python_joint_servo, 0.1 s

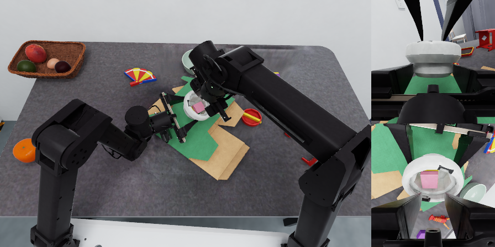R joints 35 112 109 -64 9 90, 390 -56 190, 38 11 -92, 75 54 38, 37. L joints -28 125 51 79 34 -162, 395 -28 141, 44 -90 6, -84 -43 -33, 72. Camera -18 5 717, 53 -1 -85, 2 -100 3
right.servo_j([0.606, 1.958, 1.906, -1.116, 0.157, 1.574])
right.gripper.move(0.037)
left.servo_j([-0.488, 2.181, 0.895, 1.377, 0.599, -2.831])
left.gripper.move(0.072)

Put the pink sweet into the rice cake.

right.servo_j([0.604, 1.955, 1.913, -1.128, 0.152, 1.560])
right.gripper.move(0.036)
left.gripper.move(0.031)
